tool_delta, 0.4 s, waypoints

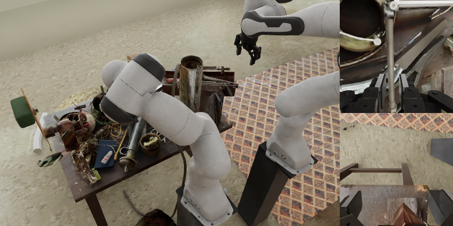R 343 840 1135, 2 100 2, 52 1 -85, 85. L -44 1094 997, 42 91 -2, 81 -37 45, 16. Camera 1150, -1 73 68, 100 1 0

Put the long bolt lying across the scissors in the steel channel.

L510494494502504495499
